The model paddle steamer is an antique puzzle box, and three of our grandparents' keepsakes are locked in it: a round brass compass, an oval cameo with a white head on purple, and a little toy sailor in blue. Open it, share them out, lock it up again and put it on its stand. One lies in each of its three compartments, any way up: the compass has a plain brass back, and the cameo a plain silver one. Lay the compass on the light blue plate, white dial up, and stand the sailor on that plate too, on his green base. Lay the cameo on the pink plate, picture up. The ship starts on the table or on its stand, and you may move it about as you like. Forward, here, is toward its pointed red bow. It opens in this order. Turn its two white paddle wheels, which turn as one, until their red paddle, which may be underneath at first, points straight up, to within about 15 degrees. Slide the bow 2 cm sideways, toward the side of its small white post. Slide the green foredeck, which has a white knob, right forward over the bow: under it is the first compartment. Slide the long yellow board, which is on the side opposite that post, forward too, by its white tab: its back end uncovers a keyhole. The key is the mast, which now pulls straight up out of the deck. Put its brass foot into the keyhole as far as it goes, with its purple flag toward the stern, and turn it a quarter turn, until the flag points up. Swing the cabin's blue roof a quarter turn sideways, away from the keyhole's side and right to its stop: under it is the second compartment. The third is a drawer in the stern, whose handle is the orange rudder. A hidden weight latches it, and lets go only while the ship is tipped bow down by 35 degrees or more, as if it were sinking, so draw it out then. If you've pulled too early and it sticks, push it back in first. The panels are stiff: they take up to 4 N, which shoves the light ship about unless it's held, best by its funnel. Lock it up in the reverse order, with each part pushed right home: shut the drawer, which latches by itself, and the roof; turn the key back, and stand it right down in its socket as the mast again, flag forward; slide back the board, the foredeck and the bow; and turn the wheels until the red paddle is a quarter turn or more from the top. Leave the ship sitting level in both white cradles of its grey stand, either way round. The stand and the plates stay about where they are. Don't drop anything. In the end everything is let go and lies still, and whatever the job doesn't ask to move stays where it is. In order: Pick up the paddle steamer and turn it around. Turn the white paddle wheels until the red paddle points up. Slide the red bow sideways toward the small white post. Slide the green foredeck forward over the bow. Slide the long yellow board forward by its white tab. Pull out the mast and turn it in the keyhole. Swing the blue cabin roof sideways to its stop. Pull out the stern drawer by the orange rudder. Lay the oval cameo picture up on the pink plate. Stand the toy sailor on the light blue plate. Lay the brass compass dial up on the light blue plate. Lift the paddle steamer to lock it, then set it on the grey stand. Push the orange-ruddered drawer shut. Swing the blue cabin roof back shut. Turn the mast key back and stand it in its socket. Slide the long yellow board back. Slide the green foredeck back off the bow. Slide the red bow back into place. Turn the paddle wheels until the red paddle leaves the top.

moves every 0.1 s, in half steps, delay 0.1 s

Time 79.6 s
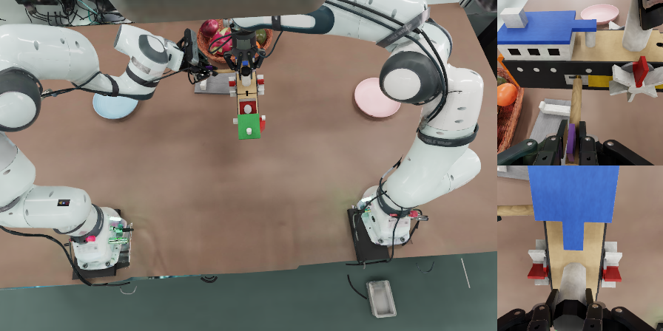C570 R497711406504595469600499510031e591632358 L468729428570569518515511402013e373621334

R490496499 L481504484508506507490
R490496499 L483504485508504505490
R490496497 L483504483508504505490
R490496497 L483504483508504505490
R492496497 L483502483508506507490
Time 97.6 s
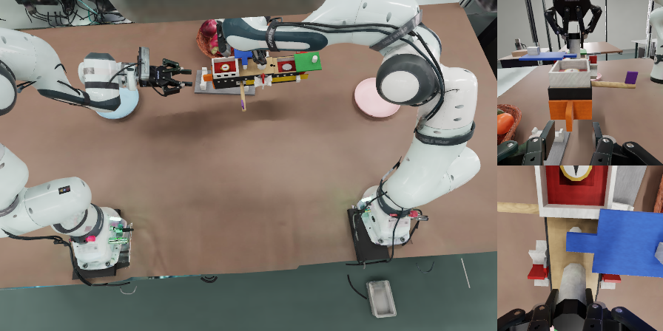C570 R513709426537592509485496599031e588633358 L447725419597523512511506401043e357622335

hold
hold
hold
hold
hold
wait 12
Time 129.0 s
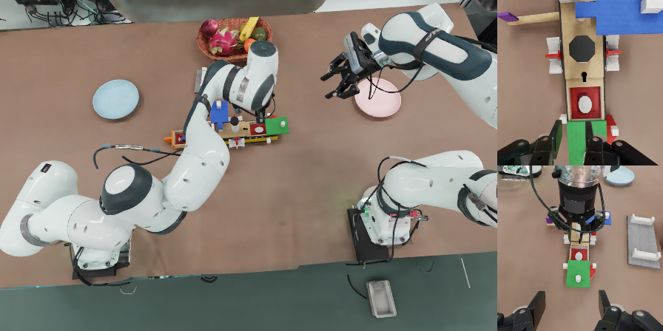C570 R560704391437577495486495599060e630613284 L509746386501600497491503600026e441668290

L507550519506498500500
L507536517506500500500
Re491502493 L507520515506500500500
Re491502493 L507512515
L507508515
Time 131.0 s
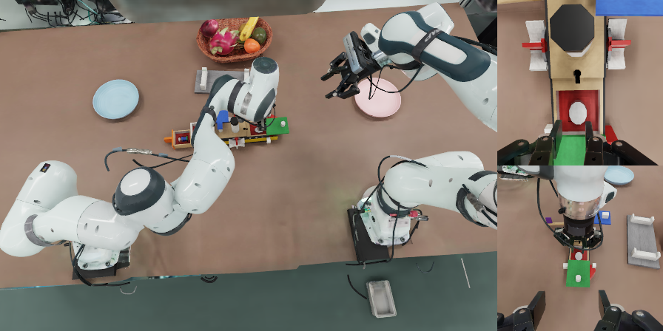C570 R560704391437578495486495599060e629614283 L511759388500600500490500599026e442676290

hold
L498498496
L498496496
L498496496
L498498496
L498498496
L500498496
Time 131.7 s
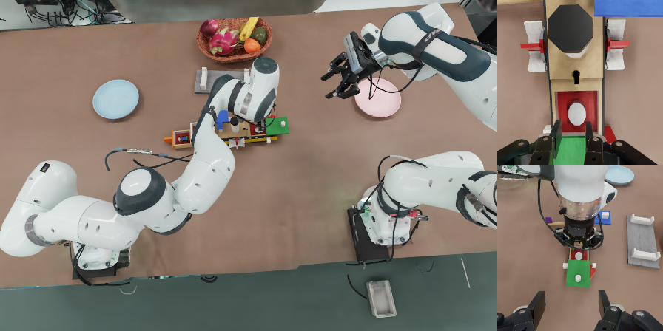C570 R560704391437578495486494599060e629614283 L510759388500600500490500599026e442677291

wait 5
L500504498
L498508500
L498518502
L496528506
L495532508
L495534510
L495528510
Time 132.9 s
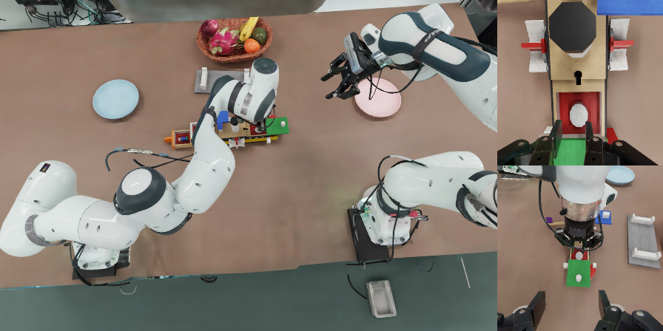C570 R560704391437578495486495599060e629614283 L510761388500600498489502599026e443677291

L499522510
L501520508
L501520508
L501528508
L501534510
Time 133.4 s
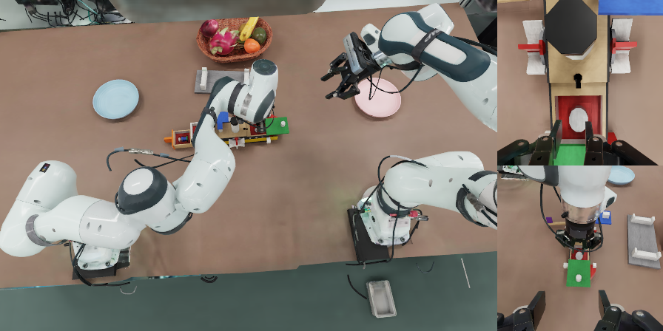C570 R560704391437578495486495599060e629614283 L510763388499600498489502599026e443678291

L501532512
L501530512504500498506
L501524512504500498506
L503520512504500498506
L503516510
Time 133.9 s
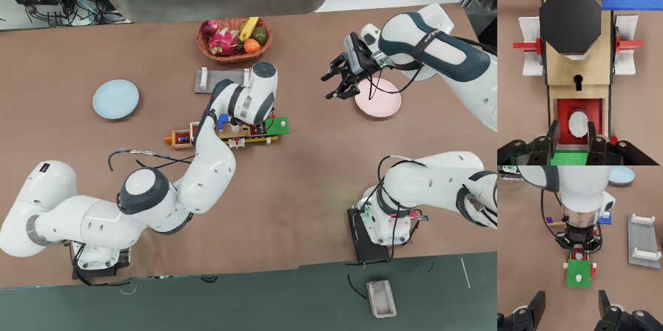C570 R560704391437578495486495599060e629614283 L509766388499600498489502599032e443679291

L503514510e500494504
L503514510e500494504
L501516508
L500512504
L498510502
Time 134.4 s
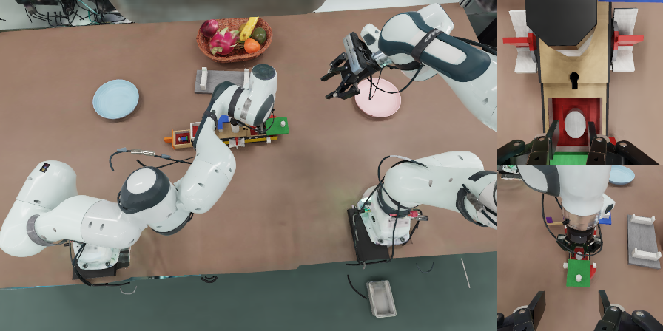C570 R560704391437578495486495599060e629614283 L510768389500600499489501599032e443680292

L496512500
L498512498
L498514498
L498518498
L496516498
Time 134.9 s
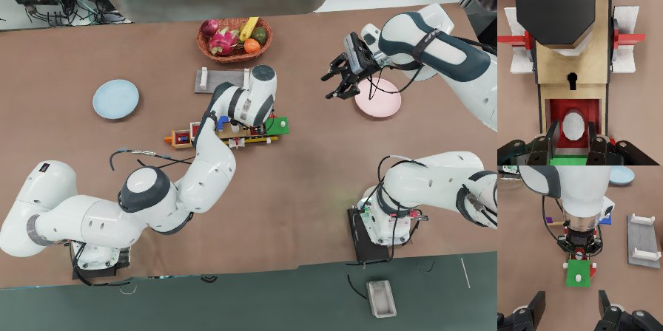C570 R561704391437578495486495599060e629614283 L510770389501600499488501599032e443680292

L496512500
L496508500
L496508500
L496508500
L496508500
L496508500
L496506500
L496504500
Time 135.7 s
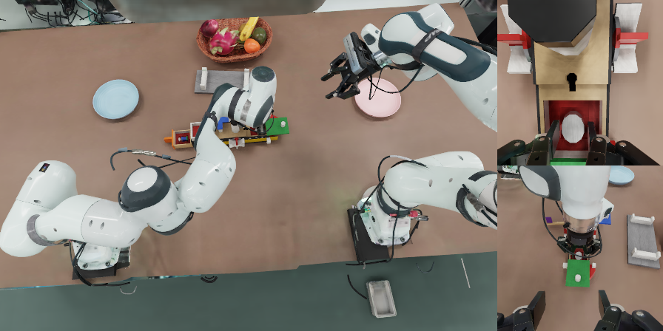C570 R561704391437578495486495599060e629614283 L510771389501600499488501599032e443680292

L496502500
L496502500
L496502500502502502468
L496502500502502502468
L496502500500502502469
L498500500500502500476
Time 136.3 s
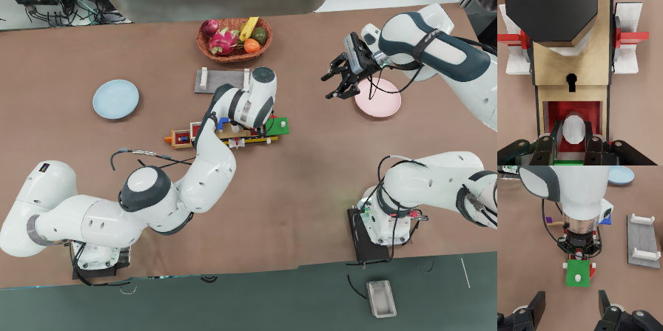C570 R561704391437578495486495599060e629614283 L510771389500600500489500599025e443680292

L498500500500500500476
L500500500500500500476
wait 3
L498502500
R500498500 L496502502
L496502502
L496502502
R496498502496502502494 L496490502
R492498505490504501494 L496478502
R479496508476510504494 L496448502
R471494512463516507500 L496418500
R471496514463514507500 L498418498
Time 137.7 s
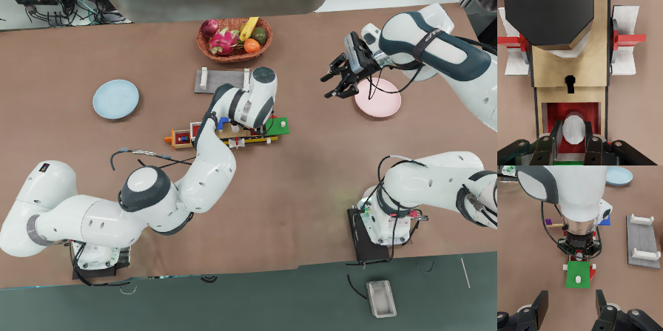C570 R559703390435576494490499599054e629613285 L510769390499600501489499599025e443679292

R470498520463512507500 L498400494
R470500522461512505500 L497392490
R466500521458514505500 L495384488
R472500520466510503500 L497406486
R472500522465510505500 L495404486496498496490
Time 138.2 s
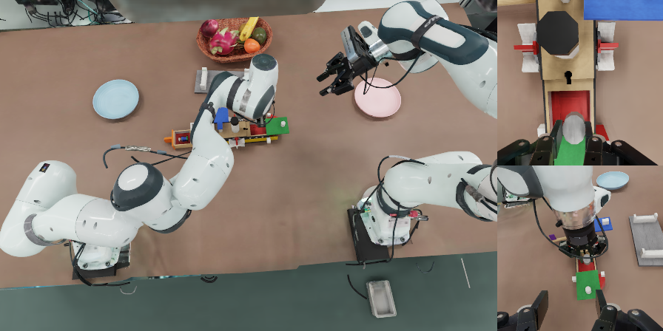C570 R555702392432572486497516599054e628611292 L510754391500600501490499599025e442673292

R472500520463512505500 L493402489497498492490
R468498520461514505500 L489392491495496488490
R475500518468510503500 L485408489495496490490
R468500522461512505500 L475406490494496477490
R464498523453516508500 L468404493493494463490
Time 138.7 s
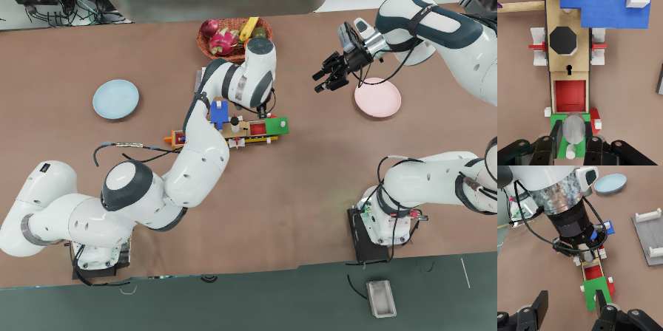C570 R552702393428566481503531595054e626610299 L510740392506600502488499599025e440665291

R468498520459514507500 L471424492493496467490
R466502523455514507500 L472422494492496455490
R462500525451516506500 L474422494492494449490
R458498527445518508500 L474416500493494439490
R454498528441520509500 L468412501493492437490
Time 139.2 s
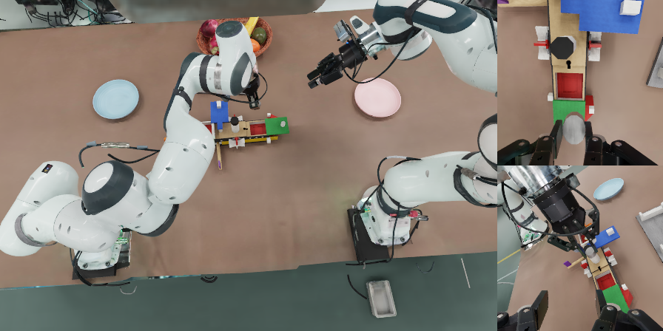C570 R546700395422557475511552585054e624609308 L505728395528596500484504599025e435655287

R453500530441520509500 L466412499491492433490
R453502530439520509500 L468412499491492433490
R453502530439520509500 L470416500491492433490
R454502528439520509500 L470418500491492433490
R454502528441518509500 L472420502493492431490e429412504
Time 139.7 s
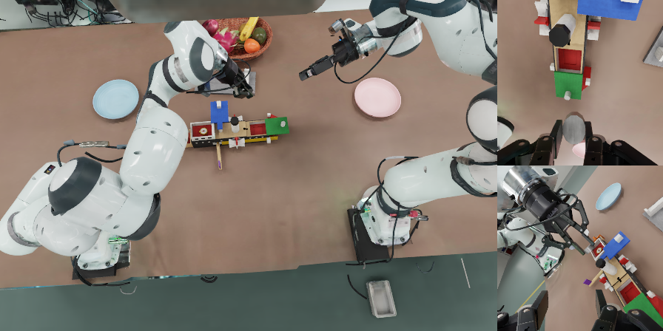C570 R539698399414541471516577562054e622609318 L499716399560580500482514597025e428642285

R454500526441518509500 L472420502493492431490e427414512
R454500526441518509500 L472422504493492431490
R452502526441518509500 L472422504493490431490
R450502524441518509500 L471424506493490431490
R450502524441518509500 L471428508494492429490
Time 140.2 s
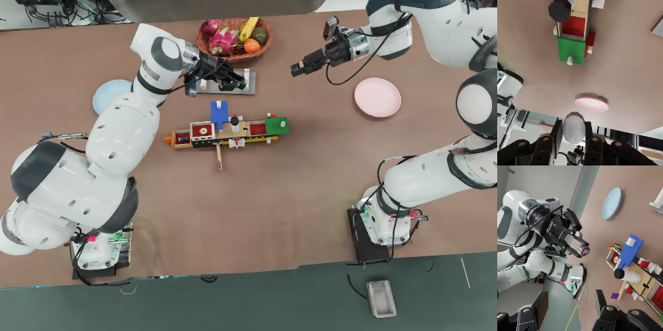C570 R532697402407525474516593532054e620610325 L494707402584555503482523596025e419632289

R450504524441518509500 L471430508496492429490
R450504522441518511500 L471432514496492429490
R450504520441516511500 L468434520496492429490
R451506516441516511500 L468436522496492429490
R439508513439516511500 L472440520499492440490
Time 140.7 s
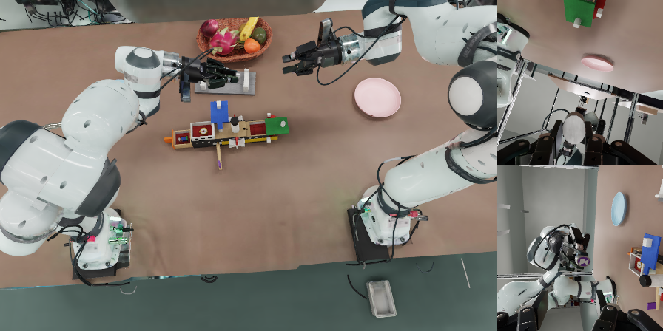C570 R524694407402511482511599500054e618611331 L488701404597522506487532594025e412626296

R427510510439516511500 L476444518500492450490
R414512501449512508500 L485450513503494464490
R412516497462508503500 L493454508504494474490
R418520496472504500500 L498458506504496480490
R428516498478502498500 L498460506503496482490
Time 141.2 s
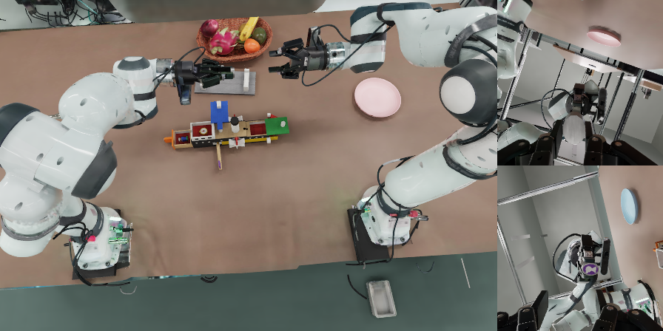C570 R512693408401500490503597475054e615612333 L486699406599507508490535593025e410625303

R439514505480502498500 L496460506503496484490
R451514510484502499500 L496462506503496484490
R455516510486500499500 L494468504503498488490
R459518509488498499500 L494478502503498492490
R459518507488498499500 L494488502
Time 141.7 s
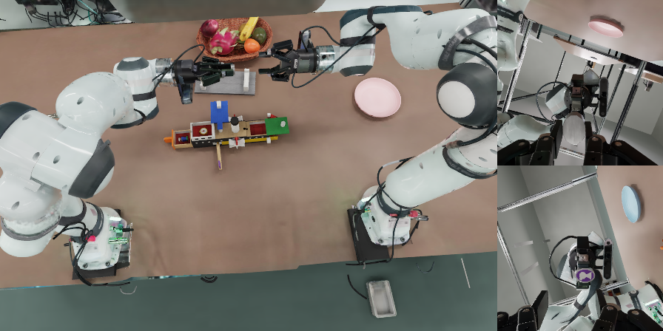C570 R506693407400499492502596471054e613612334 L486695406600501509491535593025e409624303

R459518507488498499500 L496494502
R457518507490498499500
R457518507490498497500
R463518507490498497500 L502504500
R469518508490498497500 L502504500
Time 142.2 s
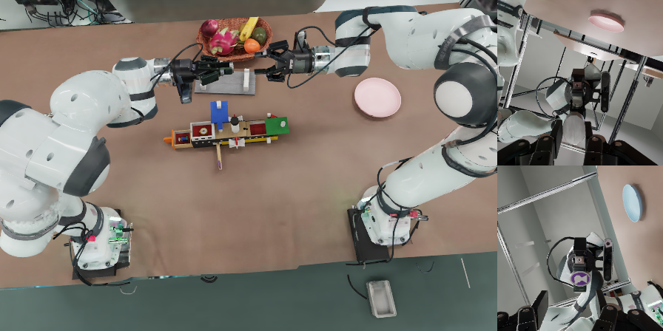C570 R502693407400499492502595470054e612613335 L485694407600499509491535593025e407623303

R475516508490498499500 L502504500
R479516508490498499500 L502504500
R479516508490498499500 L502504500
R479516506492498499500 L502504500
R484512505 L502504498
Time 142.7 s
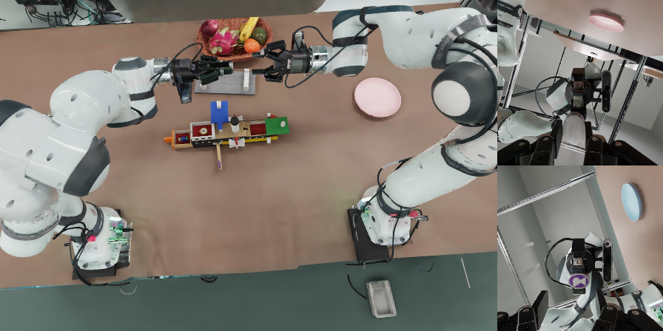C570 R500694408400499492502594467054e611613336 L485694407600499510491534593025e407623303

R492508503 L504504498
L502506498
R504496500 L502506500
R504494498 L500506502
R506494496 L500506502
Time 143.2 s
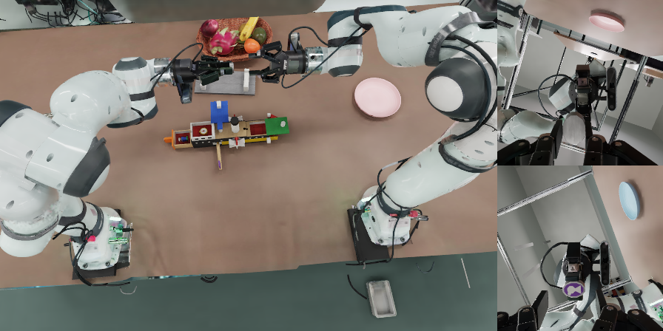C570 R498696408400499491502594465054e610614339 L485694406600500509491534594025e407623303

R506494496 L500504502
R506494496
R506494496
R506494496
R506494496
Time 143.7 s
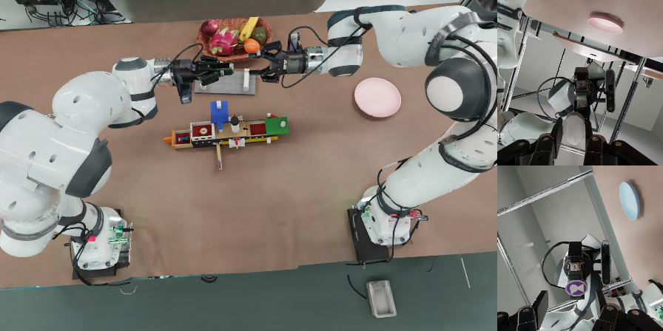C570 R498696408400499491502594466054e610614339 L485695406600501509491534594025e408624303

R506496496
R506498496
R506502496
R506504496
R504504496
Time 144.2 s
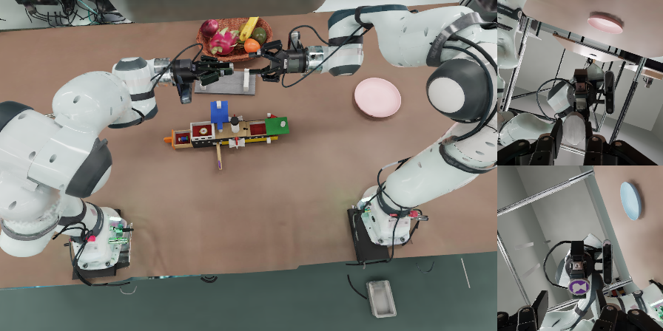C570 R499695408400499491502594466054e610614338 L485695406600501509491534594025e408624303

R502502498
hold
hold
hold
R493500491
R485502485
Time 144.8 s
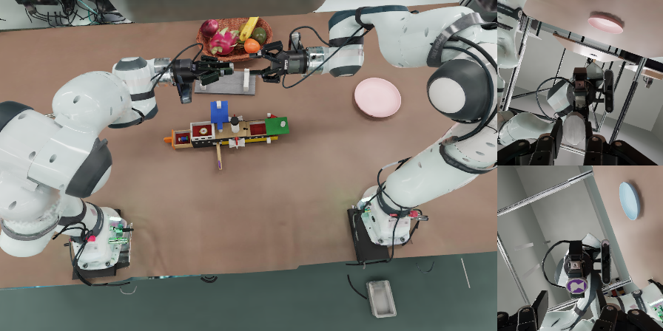C570 R499695408400499491502594466054e610614338 L485694407600500509491534594025e408624303

R467502483
R449502482
R453502486
R449502490
R450500498
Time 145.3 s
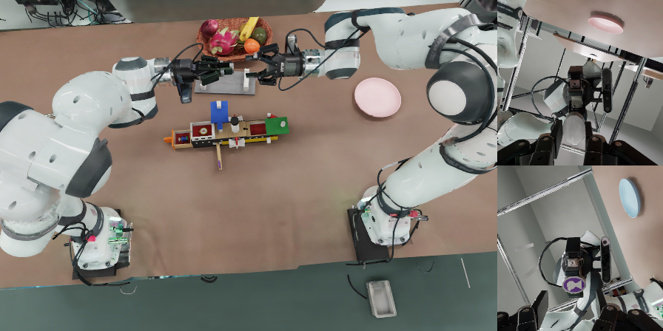C570 R495695405400499491502593464054e609614337 L485694407600500509491534594025e408624303

R450500502
R450502504
R452504504
R457508507
R459510509
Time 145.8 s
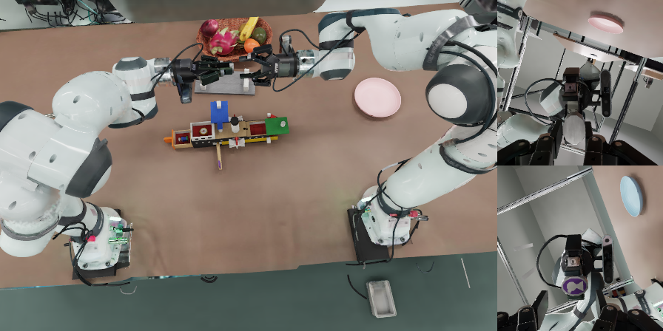C570 R490694404400499491502594465054e608614336 L485694407600500509491534594025e408624303

R459510509
R455512510
R457514511
R461514511
R465516511
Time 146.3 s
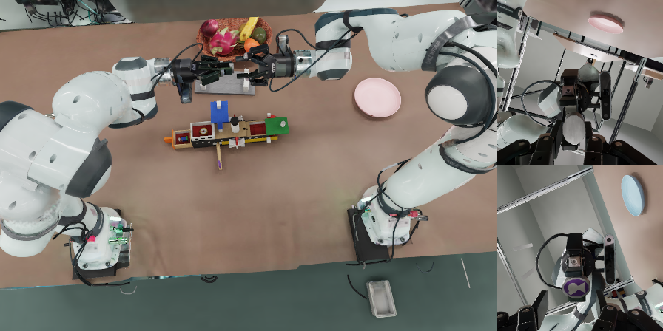C570 R488694403400500492503594465054e607614336 L485694407600500509491534594025e408624303

R469516512
R471514512
R471514512
R475514510
R481514509
